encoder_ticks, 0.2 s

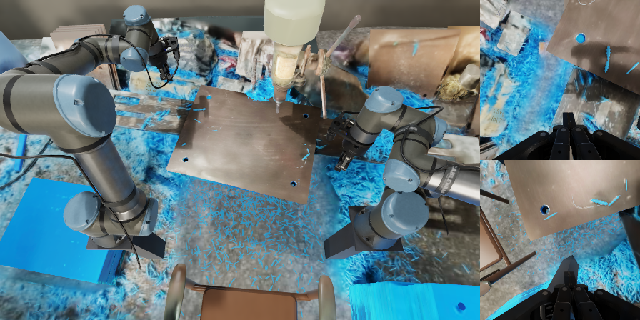R joints -28 -49 -143 -77 102 3, 171 -328 153, -15 12 -98, 84 -51 -19, 1. L joints -92 -104 -102 -56 86 75, 580 306 152, 10 -9 -99, -97 -22 -8, 1. Camera -228 -15 1005, 45 2 -89, 1 -100 -2
1726,1490,421,1171,3206,2079,1,1003,860,882,1406,3032,2907,1

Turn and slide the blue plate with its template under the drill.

1799,1402,357,1287,3251,2048,0,956,749,955,1409,3059,3017,0
